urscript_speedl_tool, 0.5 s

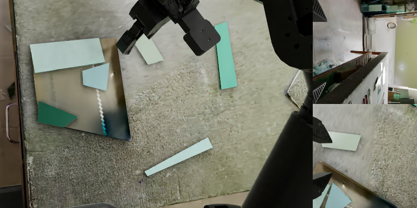R 219 771 309, 3 100 -4, -76 -1 -65, 60. L -292 770 390, 1 30 95, 100 -1 -1, 108. Camera 845, 32 93 20, 95 -33 0

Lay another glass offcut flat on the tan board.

speedl(in_tool([-0.010, -0.071, 0.033, -0.02, 0.08, 0.19]), a=5) # right
rq_move(112) # right
speedl(in_tool([0.000, 0.000, 0.000, 0.00, 0.00, 0.00]), a=5) # left
rq_move(0) # left
